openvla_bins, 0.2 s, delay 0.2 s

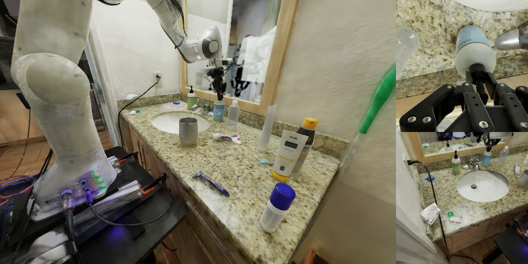R 138 -221 853, 21 83 51, -36 -42 83, 26. Camera 327, 2 -90 -44

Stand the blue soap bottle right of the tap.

128 128 128 129 128 128 162
